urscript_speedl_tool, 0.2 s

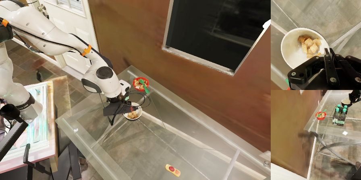R -65 825 478, 19 98 1, -98 19 -7, 6. Camera 949, 1 79 61, 100 -1 0

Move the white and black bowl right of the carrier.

speedl(in_tool([0.095, 0.107, -0.024, -0.01, 0.08, 0.35]), a=5)
rq_move(255)
